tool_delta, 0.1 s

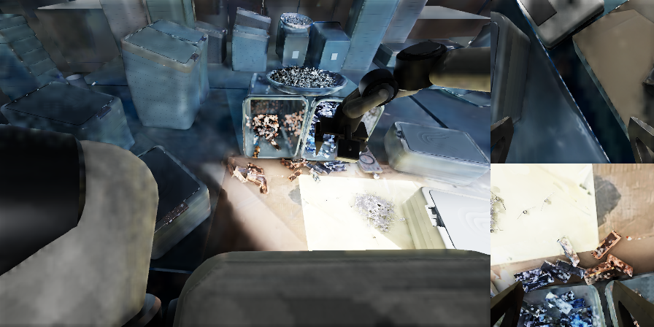R 232 355 367, 0 100 1, -97 0 25, 69. L -420 230 125, 31 93 -21, -57 0 -82, 89. Base. Camera 531, -1 73 68, 100 1 0

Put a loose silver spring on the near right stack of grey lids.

R504494520500500516485 L500500500500500500500 B500500500
